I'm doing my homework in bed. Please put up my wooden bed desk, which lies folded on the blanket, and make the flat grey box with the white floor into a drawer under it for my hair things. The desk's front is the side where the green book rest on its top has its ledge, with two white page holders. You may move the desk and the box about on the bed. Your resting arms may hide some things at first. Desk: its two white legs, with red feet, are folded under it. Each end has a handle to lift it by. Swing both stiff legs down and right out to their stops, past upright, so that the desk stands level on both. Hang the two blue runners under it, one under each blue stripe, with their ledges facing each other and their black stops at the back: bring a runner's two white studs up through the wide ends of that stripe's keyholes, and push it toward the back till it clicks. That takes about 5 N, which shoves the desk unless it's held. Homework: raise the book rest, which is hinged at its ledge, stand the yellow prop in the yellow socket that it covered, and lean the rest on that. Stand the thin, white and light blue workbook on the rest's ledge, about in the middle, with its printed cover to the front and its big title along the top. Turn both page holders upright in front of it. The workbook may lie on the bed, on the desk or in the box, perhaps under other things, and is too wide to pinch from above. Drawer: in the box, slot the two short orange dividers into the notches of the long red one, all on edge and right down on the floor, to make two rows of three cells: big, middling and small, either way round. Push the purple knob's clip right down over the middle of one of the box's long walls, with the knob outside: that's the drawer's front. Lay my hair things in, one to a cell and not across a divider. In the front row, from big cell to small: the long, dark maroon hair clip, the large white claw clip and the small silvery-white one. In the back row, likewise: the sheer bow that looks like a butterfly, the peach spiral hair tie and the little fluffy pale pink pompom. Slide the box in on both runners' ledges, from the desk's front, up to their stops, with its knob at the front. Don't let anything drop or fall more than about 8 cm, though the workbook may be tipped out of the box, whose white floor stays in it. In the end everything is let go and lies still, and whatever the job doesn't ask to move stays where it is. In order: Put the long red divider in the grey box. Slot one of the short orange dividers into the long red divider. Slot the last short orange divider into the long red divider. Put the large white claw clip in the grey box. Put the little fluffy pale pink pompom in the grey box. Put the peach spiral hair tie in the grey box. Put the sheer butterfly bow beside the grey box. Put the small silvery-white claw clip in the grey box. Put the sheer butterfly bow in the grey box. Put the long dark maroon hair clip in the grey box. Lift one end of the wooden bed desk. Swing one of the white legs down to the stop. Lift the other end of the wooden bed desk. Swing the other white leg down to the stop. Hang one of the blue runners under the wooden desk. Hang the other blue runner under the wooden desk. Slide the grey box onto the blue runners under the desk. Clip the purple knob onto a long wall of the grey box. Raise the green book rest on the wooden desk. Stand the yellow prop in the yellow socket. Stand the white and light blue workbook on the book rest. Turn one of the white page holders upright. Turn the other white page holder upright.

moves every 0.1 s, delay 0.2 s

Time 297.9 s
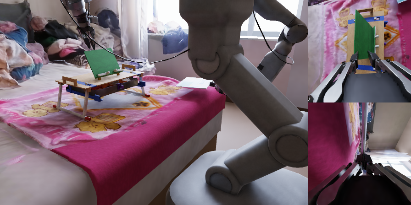C518 R581592634427503568497400502005e663508549 L420534573506590544584518449028e442434459

R483483512501492500496 L514507496502498504500
R477481513500488499496 L510508496503496508500
R474474519502487499496 L516510495504496508500
R473474518501487499496 L519511494504496507500
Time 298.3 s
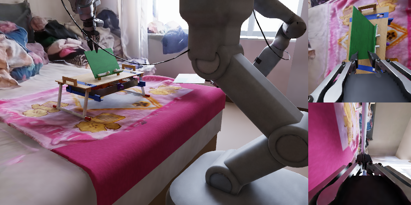C518 R573585639418505556495400502005e666503560 L423537571495588547585529455028e442436453

R472474515501486499496 L519513493504496507500
R475475515502487499496 L518512495503496507500e501500496
R474476514501487499496 L519513494503496507500e500498501
R473475513501486498496 L518513494503496509500
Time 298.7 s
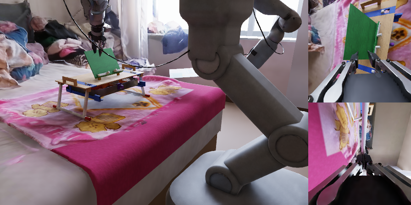C518 R563577646409507540492400500005e666497574 L428541570480583552583542464028e442439448

R475476513502488498496 L518513494503496507500
R475476511502487498496 L520514493503496507500
R473476509502485498496 L518513494504495509500e496504516
R477478511502488498496 L519514495503497506500e496498521
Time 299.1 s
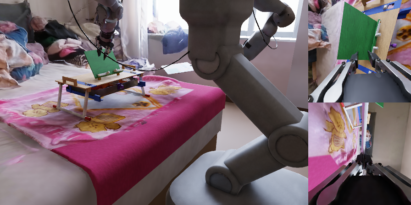C518 R553569649403512521488401499005e663491587 L432545569464576554579556473028e441441451

R477480509502488498496e486483532 L519515493502497507500
R474479506502486497496e482481536 L516513493504495509500
R477479507503489498496 L521516494502497505500e495511527
R477480506503488497496 L519515495503496506500e496512536
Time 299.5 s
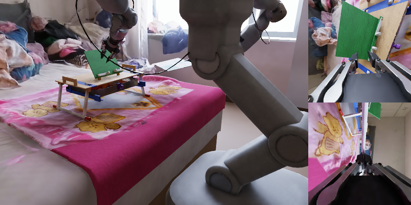C518 R544561652401516502484402494005e657486599 L437549567451567556572567483028e440445458

R474481503503485496496 L515512495504495511500
R477477508504490499496e483492522 L518517493502497506500
R476477506503490499496e481492522 L519517494502496506500e501525536
R474481500503485496496 L516513495505494510500e504533546
